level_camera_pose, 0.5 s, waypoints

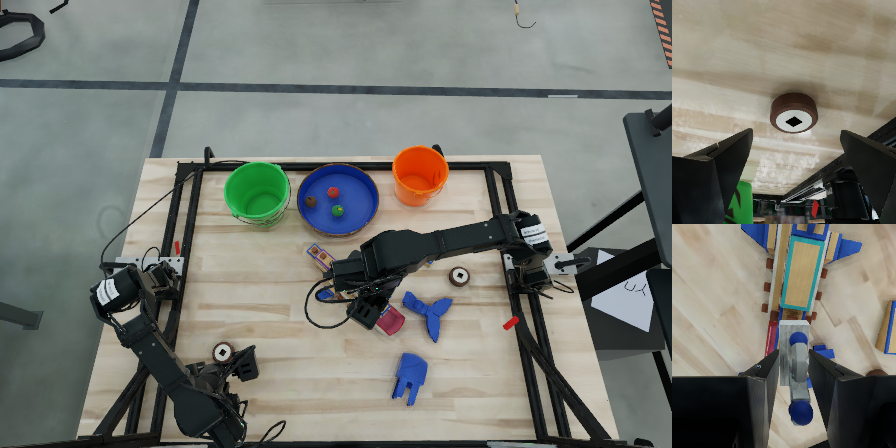R 83 858 237, -1 100 1, 56 0 83, 22. L -285 964 110, -13 87 47, -97 0 -25, 71. Camera 1021, -1 90 43, 100 2 0
R521715309499600501556500583022 L429741277487587547403500475071

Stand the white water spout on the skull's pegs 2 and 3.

R521715309497600503522498597007 L429741277487587547403500474072
